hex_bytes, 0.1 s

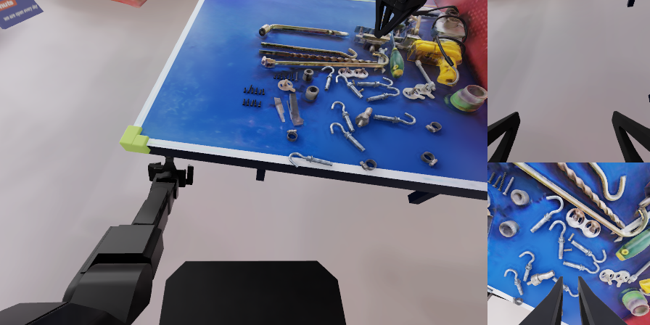R 297 262 477, -2 100 3, 86 0 51, 16. L -257 696 386, -11 55 83, 98 18 1, 99. Base. Camera 407, 0 87 50, 100 0 0

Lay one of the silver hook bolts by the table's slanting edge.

7C67F08CA7B67C781BD5980080080080080080002A800800800
